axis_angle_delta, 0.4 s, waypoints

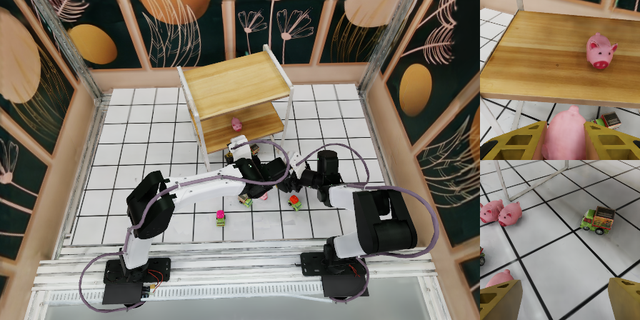R 295 -160 82, 50 75 -43, 84 -55 2, 61. L 310 -11 184, 87 28 -40, 34 -94 8, 23. Camera -178 -9 967, 51 -2 -86, -3 -100 0

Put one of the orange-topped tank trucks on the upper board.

right position: -6.4 -4.4 0.1; rotation: -0.21 0.18 0.96 18.7; gripper: 6.2
left position: 1.4 2.1 1.6; rotation: 0.74 -0.22 0.64 6.7; gripper: 1.7
